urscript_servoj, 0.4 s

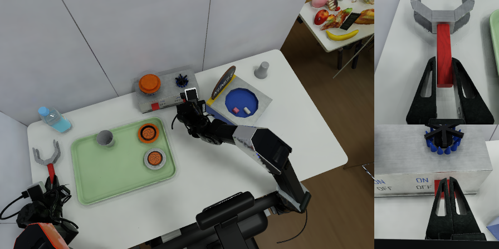R joints 38 126 -83 -12 -39 22, 487 -91 99, 90 -11 -42, -12 -99 0, 0. L joints 34 112 -22 -68 -31 10, 369 484 43, 92 5 -39, 5 -100 0, 16. Camera 91 58 903, 34 -13 -93, -35 -94 0
servoj([0.6615, 2.1989, -1.4513, -0.2074, -0.6872, 0.3789]) # right
rq_move(255) # right
servoj([0.5989, 1.9504, -0.3896, -1.1837, -0.5388, 0.1799]) # left
rq_move(212) # left

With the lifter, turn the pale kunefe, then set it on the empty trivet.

servoj([0.5781, 2.0864, -0.3662, -1.3606, -0.4973, 0.1531]) # left
rq_move(255) # left
